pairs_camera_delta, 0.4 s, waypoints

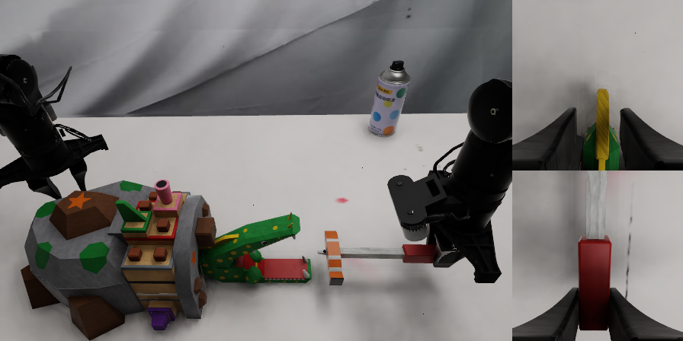R 253 113 470, 4 75 66, 4 -66 75, 20. L -317 29 574, -6 63 78, 83 -40 39, 32. Camera 471, -5 -73 -68

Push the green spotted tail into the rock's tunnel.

R: position x=+0 y=+0 z=+0 rotation rx=+0.0 ry=+0.1 rz=+0.1 grip=-12 | L: position x=+0 y=+21 z=+32 rotation rx=+0.1 ry=+0.5 rz=+0.6 grip=-1
